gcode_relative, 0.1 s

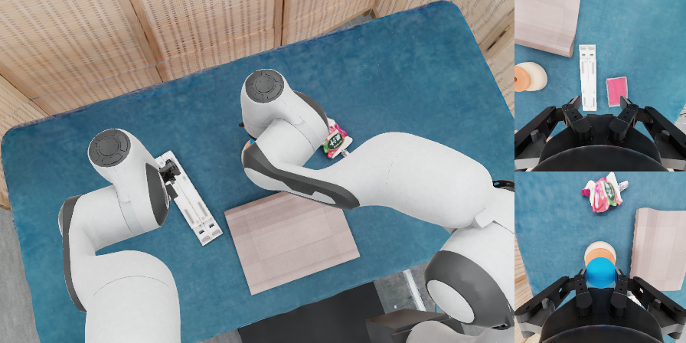R 582 28 136, 0 0 -100, -100 -6 0, 50. L 523 302 170, 0 0 -100, -32 95 0, 80. Camera 250 125 1206, 24 -6 -97, -25 -97 0

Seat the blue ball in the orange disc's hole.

T1 G91 G1 X0.6 Y0.0 Z-7.1 A0.0 B0.0 C0.0 S10.2
